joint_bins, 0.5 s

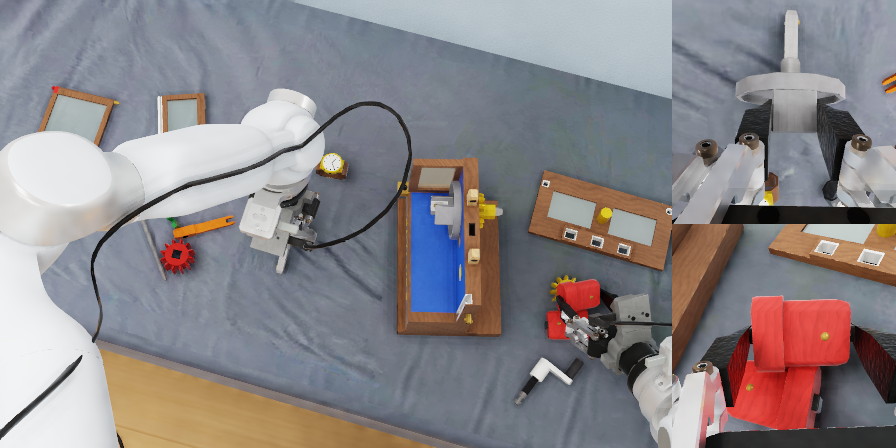R joints -41 47 -31 67 57 1 -11, 522 -177 38, 62 50 -60, 50 -85 -20, 63. L joints -13 -59 90 -64 41 -38 33, 502 249 72, 0 0 -100, 1 100 0, 26. Camera 85 59 1417, 31 9 -95, 27 -96 0

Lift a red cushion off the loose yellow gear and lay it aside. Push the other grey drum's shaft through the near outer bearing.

128 114 131 154 133 116 137 59 108 138 134 105 112 127 141 0
